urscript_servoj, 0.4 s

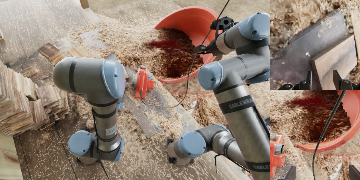R joints -71 -53 -111 -76 81 16, 375 -328 417, 52 0 -86, 0 -100 0, 88. L joints -96 -110 -143 22 98 261, 494 117 35, 64 6 -77, 76 7 64, 40. Camera -150 14 926, 52 -1 -85, 1 -100 1
servoj([-1.2425, -0.9168, -1.9436, -1.3346, 1.4075, 0.2824]) # right
rq_move(0) # right
servoj([-1.6842, -1.9119, -2.4906, 0.3772, 1.7022, 4.5522]) # left
rq_move(138) # left

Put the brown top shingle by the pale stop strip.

servoj([-1.6827, -1.7386, -2.4929, 0.0703, 1.6789, 4.5378]) # left
rq_move(130) # left
